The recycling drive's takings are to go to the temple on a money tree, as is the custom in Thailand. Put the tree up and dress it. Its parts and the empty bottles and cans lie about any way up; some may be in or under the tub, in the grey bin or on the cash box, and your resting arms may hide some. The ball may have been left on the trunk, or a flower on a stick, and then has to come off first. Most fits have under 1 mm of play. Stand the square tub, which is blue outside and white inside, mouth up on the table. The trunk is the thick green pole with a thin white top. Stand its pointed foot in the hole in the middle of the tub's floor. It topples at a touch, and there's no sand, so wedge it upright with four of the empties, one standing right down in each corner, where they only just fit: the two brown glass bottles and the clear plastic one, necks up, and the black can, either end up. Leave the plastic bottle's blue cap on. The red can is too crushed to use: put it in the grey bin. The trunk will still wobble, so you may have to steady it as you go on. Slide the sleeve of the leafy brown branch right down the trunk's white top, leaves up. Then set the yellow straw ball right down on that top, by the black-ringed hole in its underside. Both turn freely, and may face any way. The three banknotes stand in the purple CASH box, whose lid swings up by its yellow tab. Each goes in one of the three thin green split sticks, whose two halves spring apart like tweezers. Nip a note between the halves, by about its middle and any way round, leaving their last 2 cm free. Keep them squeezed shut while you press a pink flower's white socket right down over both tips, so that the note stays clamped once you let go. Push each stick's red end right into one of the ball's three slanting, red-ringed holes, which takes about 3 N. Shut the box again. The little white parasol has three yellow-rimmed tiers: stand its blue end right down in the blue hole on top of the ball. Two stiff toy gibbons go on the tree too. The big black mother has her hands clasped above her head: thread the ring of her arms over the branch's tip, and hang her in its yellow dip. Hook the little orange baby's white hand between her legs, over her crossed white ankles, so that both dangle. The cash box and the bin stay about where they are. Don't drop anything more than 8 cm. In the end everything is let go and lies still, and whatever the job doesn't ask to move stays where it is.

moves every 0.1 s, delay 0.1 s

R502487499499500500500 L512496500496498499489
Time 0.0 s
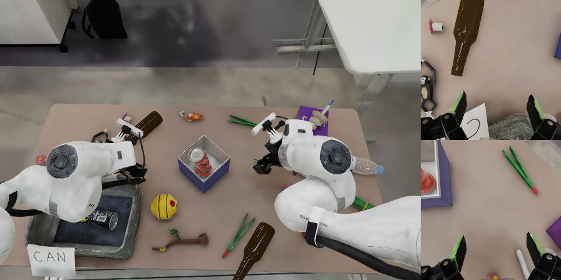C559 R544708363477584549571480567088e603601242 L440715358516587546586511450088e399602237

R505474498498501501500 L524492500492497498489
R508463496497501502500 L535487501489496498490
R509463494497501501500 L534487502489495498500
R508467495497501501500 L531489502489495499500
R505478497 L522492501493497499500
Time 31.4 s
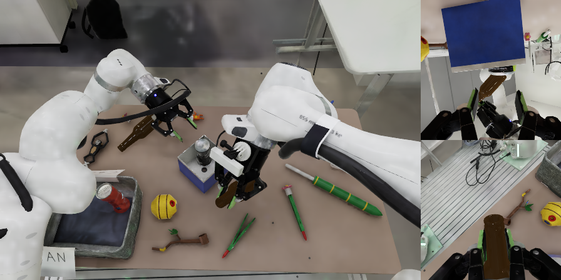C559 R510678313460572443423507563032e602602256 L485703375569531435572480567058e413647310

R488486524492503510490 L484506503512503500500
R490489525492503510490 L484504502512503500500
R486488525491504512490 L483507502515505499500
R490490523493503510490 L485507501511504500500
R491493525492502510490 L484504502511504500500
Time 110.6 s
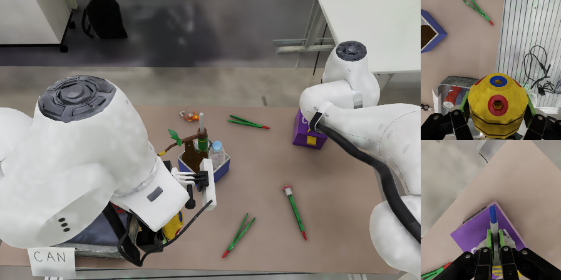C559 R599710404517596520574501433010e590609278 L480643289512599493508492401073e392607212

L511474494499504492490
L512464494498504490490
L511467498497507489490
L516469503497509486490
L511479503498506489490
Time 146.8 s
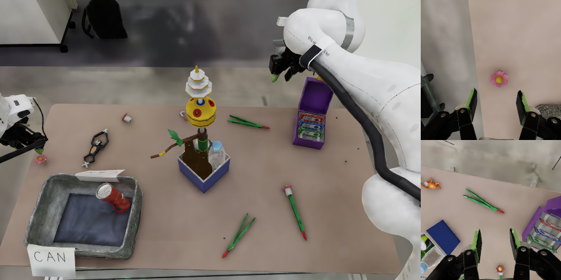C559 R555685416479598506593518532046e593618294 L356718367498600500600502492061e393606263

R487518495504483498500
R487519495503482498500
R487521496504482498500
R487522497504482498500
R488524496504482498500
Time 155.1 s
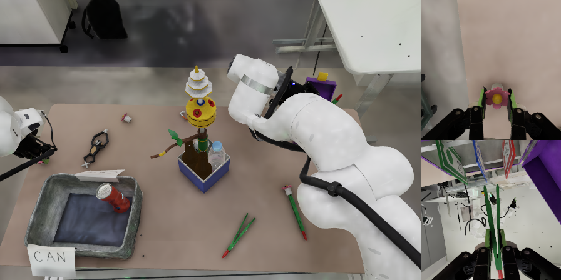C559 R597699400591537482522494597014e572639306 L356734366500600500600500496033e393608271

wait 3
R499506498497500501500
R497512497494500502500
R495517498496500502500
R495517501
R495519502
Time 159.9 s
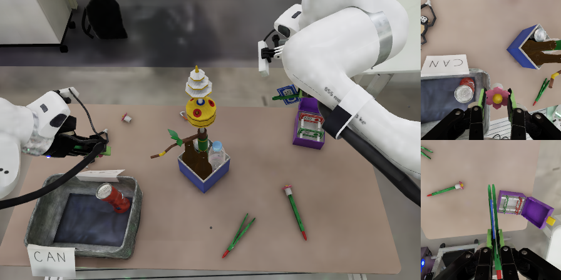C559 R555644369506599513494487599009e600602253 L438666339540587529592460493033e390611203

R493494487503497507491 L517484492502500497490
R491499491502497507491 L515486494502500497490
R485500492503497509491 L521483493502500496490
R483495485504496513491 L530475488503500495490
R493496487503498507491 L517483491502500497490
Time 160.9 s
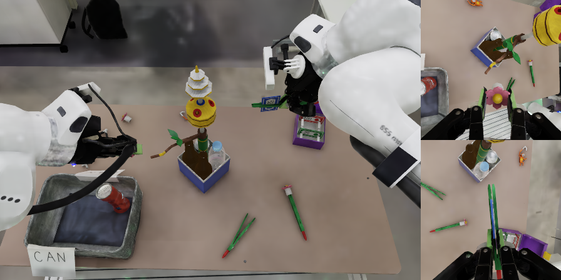C559 R543639355472593523490473596009e610602234 L461649331549579536587451490033e388614196

R486502492503496509491 L521482492503500496490
R483501486504496513491 L531475488503500495490
R493500488503498508491 L517484492502500497490
R492501491503498507491 L515485494502500497490
R487503491504497509491 L520481492502499496490
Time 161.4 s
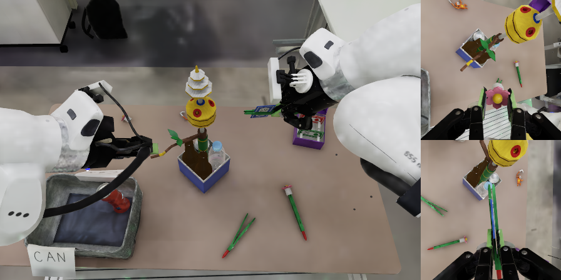C559 R537638351458587526489467594009e616605226 L470642328553575539584447488033e388615195

R484503486505496512491 L530475487503500495490
R493502489503498508491 L517484492502500497490
R492502492503498508491e516506493 L515485494501500497490
R488503493504497510491 L520481492502500496490
R485506487505496512491 L531474488503500495490
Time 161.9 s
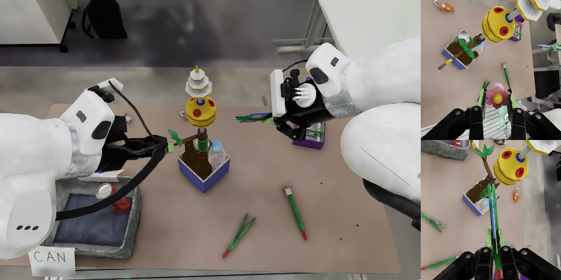C559 R530639346442576528491459591009e622607222 L482633323558570542580442486033e388615195

R494503490503498507491 L518485493502500497490
R492502491504498508491 L517487496502500497490
R488504491505497511491 L521485496502500496490
R487508487505497513491 L527483493502500496490
R490508488505497512491 L520494499
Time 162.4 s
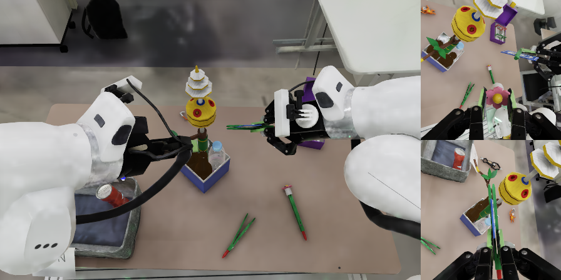C559 R524642340428563530494451587009e631611220 L495626320561565545577439484033e390614196

R489504490505497512491 L513500504
R489506491505497511491 L511503504
R494505494503498507491 L508498502501500498490
R496503496502499505491 L504497500
R497502497503499505491 L502498500
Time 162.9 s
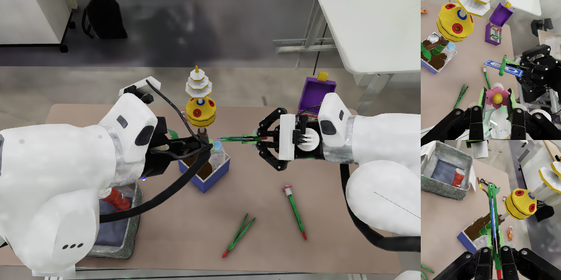C559 R520643336419549531499445584009e641614222 L500628322562564545576437484033e392612199

R495505495503499506491 L502498499
R495505494503498507491 L502497500
R496503495503498506491 L503497500
R496503496502498506491 L503497500
R498503497501499504491 L502497500
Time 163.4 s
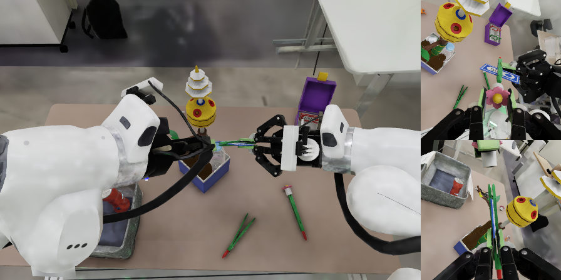C559 R518645334413539531502441581009e647616227 L501629322562564545576438483033e392612199

L501496500
L500496499
L500496499
L500496499
L500497499
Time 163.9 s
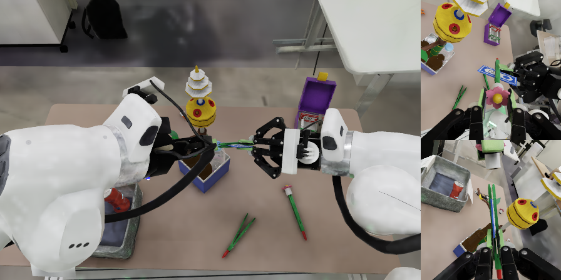C559 R517645334412537531503441581009e649617229 L501628322562564546576437483033e392612200

hold
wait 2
L504506500
L508512501499501500490
L507510502
L506506504
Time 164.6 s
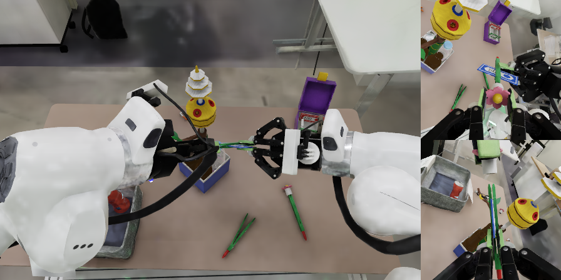C559 R518646334412537531503441581009e649617229 L503631322563564544576437483033e393611201

L505504504
L507506504
L507507505
L505504504
L504504503
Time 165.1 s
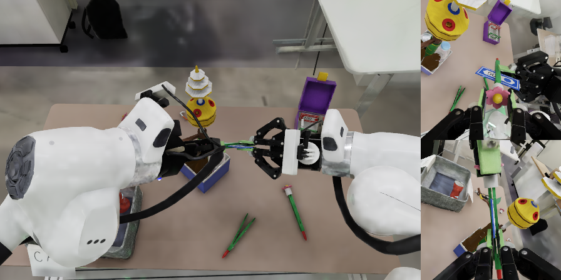C559 R518646334412537531503441581009e649617229 L505633324563564544576437483033e393610203

L505505503
L506505504
L506505504
L503503503
R498499499 L502503501
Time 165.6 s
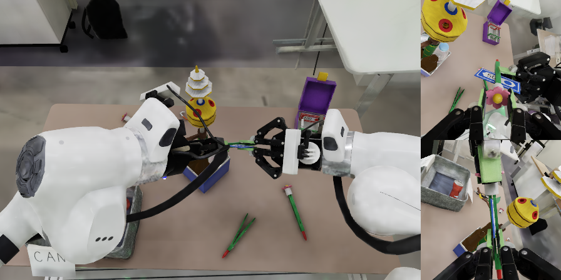C559 R518646334413537531503441581009e649617228 L507634325563564544576437483033e394609205

R498499499 L502503501
R498499499 L502503501
R498499499 L502503501
R498499499 L502503501
R498498499 L502502501
R498498499 L502502501
R498498499 L502502501
R498499499 L502503501
R498499499 L502503501
R498499499 L502503501
R498499499 L502503501
R498499499 L500501500500501500524
R498499499 L498499498500501500524
R498499499 L498499498500500500524
R502501502 L499499499500500500517
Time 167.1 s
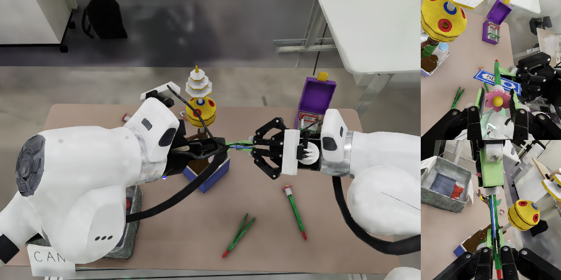C559 R517645333412537530502441581009e649617229 L507634325563564544576437483044e394609205

R504503503 L499499500500500500509
R502502501
L495492497
L490485494
L484477489
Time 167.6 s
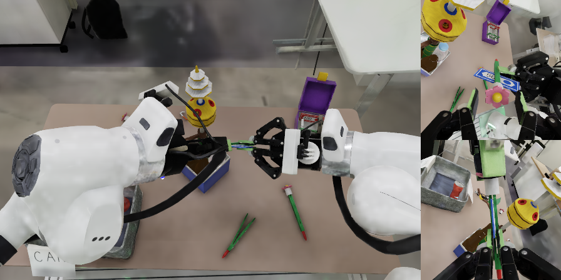C559 R518645334412537530503441581009e649617229 L505631324564563544575437482058e393610203

L482475488
L482484495496500498481
L481493502493500495481
L477498508488501492484
L473495508486501490493
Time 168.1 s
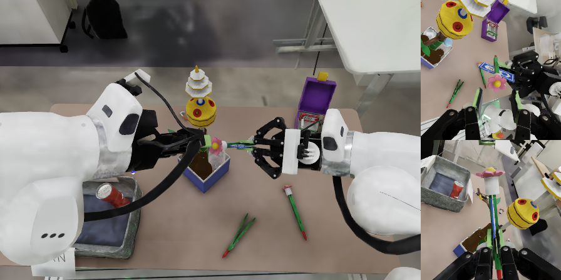C559 R518645334412537531503441581009e649617229 L495624322568563538571430490038e388612201

L471494509485502490500
L473494510485502490500
L477496511484502491500
L477495513484502492500
L479497513484502493500
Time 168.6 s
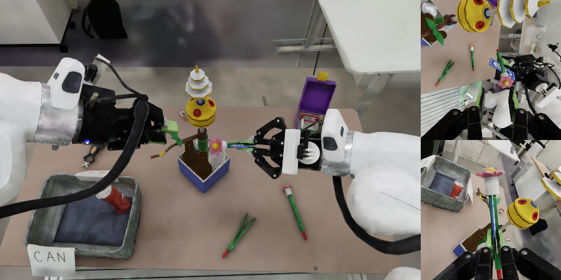C559 R518645334412537531503441581009e649617229 L482622326578559521558419509039e383610207

L481497514483502493500
R494488501501498502491 L483499515483502493500
R488476501502495504491 L484499517483503493500
R477470503503492507491 L488501514486503495500
R472476505503492508491 L492501512488502496500
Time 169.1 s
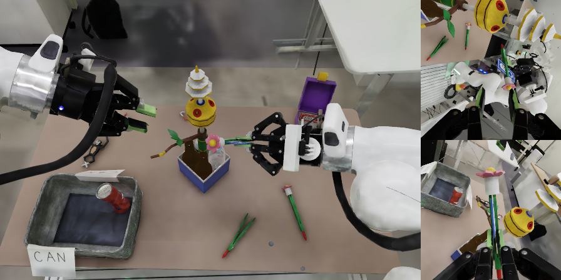C559 R514637333409532526501439579009e649617233 L472623335586550499548419534039e384606220

R469479506503492508491 L493500511489502497500
R481486505502495505491 L495499507493501498500
R481488505503495505491 L495501509493502498500
R475490504504493507491 L497502508490502498500
R465485504503491509491 L494505513488502497500
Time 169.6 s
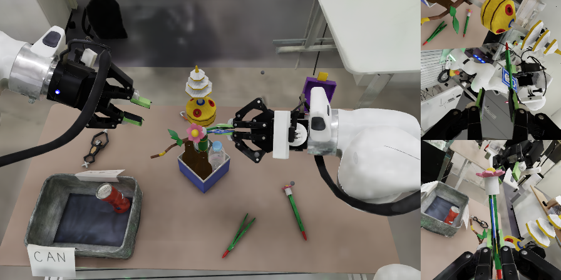C559 R501629334403521515498435576009e649616251 L469624339589545489545424546039e387603231

R466491509504492509491 L494507518486503497500
R470495507505491509491 L496507517483504497500
R478498505503493508491 L497511521482505498500
R485498504502496506491 L500512521482505498500
R495497502 L502513519483505499500
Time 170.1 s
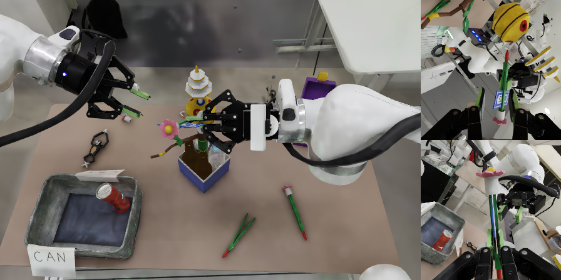C559 R488627336400506503497430571009e646618271 L468630348589534471545439565039e395603250

R498499500 L502515520483505499500
R499502501 L505518520483506500500
L507520520482506500500
Re503505508 L510523520483506501500
Re503506509 L510523519483506501500
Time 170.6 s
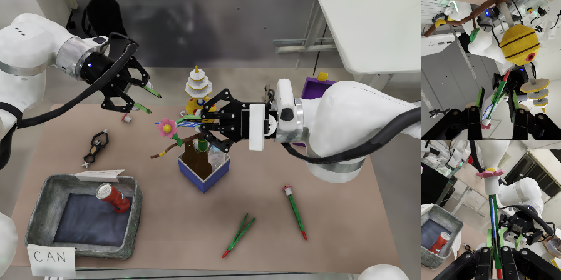C559 R487627336400506503498430571009e646619273 L471641358586521453552461576039e406610273

L506513511490504500500
L508514511492504500500
L510517511489505502500
L511520512489505502500
Re503506507 L512524513490505501500
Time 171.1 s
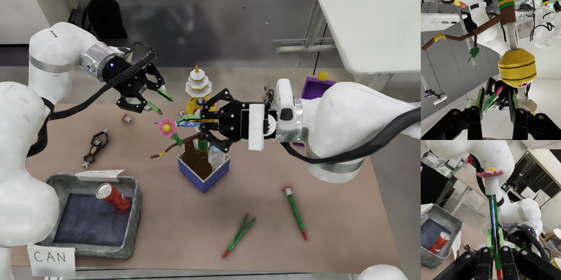C559 R487627336400506503498430571009e646621275 L477652364581511442559478578039e412621290

Re504507508 L511518510490505502500
L512519510490506502500
L512521511491505501500
L508514507494504501500
L505508505496503501500
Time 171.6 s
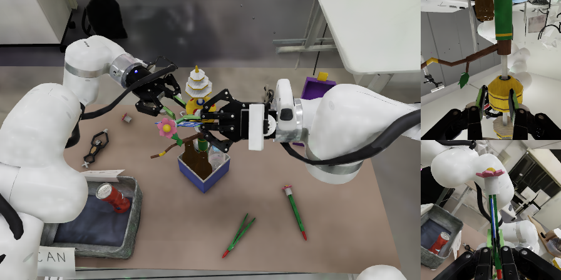C559 R487627336400506503498430571009e647622277 L482662368576503435565492575039e415635302

L505508504496502501500
Re503505506 L505508504497502501500
Re503505506 L503505503498502501500
L502504503498502501500
L502504503497501501500
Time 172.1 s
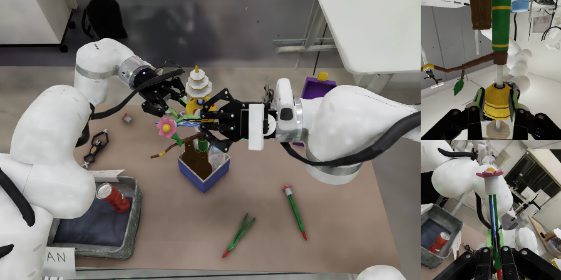C559 R487627336400506503498430571009e647623278 L485666369573502432568497573039e416640306

L503506503497501500500
L502504502
L501502502
L499500501
hold
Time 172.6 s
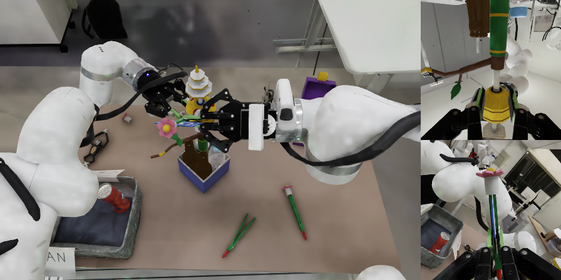C559 R487627336400506503498430571009e648623279 L486668370573500431569499573039e417643307

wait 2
R502504505500499501491 L507498493
R505508509 L514497485
R504508509 L519498481
R502504505 L516500484
R499502502500499500491 L509501489
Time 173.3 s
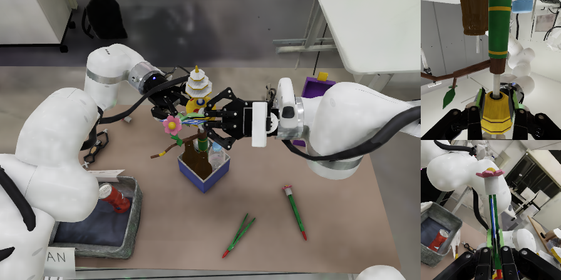C559 R489629339400505502498430571009e649625280 L492667365572500431569499572039e419639304

R500503503e502507508 L506502492
R501503504e503508509 L506501493
R500501502 L506501494
R500502502 L505501494
R500503502 L505501494
